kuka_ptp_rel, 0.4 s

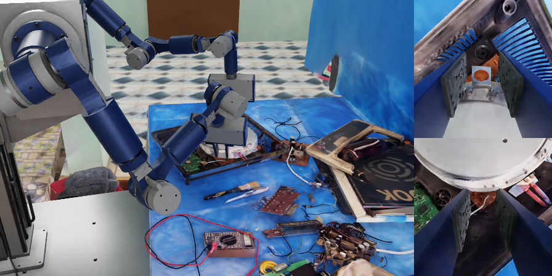R joints -65 86 65 -98 33 91 -30, 441 -58 57, 23 46 -85, 90 -44 1, 24. L joints -135 -111 126 -53 -4 99 -106, 545 158 48, 11 9 -99, 90 -42 6, 30. Camera 120 -1101 704, 22 85 -48, 97 -25 1

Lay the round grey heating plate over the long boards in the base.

R: PTP_REL {A1 0.83, A2 0.09, A3 0.36, A4 -0.69, A5 0.39, A6 1.59, A7 0.53}
R: GRIP(23.9)
L: PTP_REL {A1 -0.59, A2 -0.32, A3 -0.10, A4 -0.39, A5 -0.14, A6 0.99, A7 -0.11}
L: GRIP(28.8)
